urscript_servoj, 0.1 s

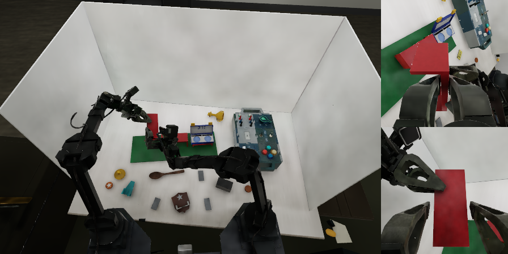R joints 55 23 22 42 -45 0, 401 126 242, 88 46 -14, 34 -80 -49, 65. L joints 2 20 -2 -47 82 41, 433 150 264, -5 -73 -69, -46 -59 66, 10. Camera -167 -8 1059, 57 -4 -82, -6 -100 1
servoj([0.9619, 0.3956, 0.3916, 0.7412, -0.7936, -0.0003]) # right
rq_move(6) # right
servoj([0.0382, 0.3421, -0.0385, -0.8274, 1.4396, 0.7204]) # left
rq_move(216) # left

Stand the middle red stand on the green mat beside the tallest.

servoj([0.9510, 0.4257, 0.3564, 0.7360, -0.7789, -0.0027]) # right
rq_move(0) # right
rq_move(255) # left
